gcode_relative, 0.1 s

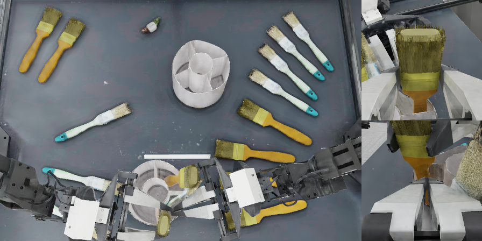R -120 1 112, -26 96 -13, 97 26 0, 0. L -135 31 143, -15 -97 -17, -97 18 -14, 37. Camera -148 -4 822, 28 0 -96, -1 -100 0

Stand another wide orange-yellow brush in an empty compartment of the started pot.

T2 G91 G1 X0.0 Y0.0 Z0.0 A0.0 B0.0 C0.0 S0.0
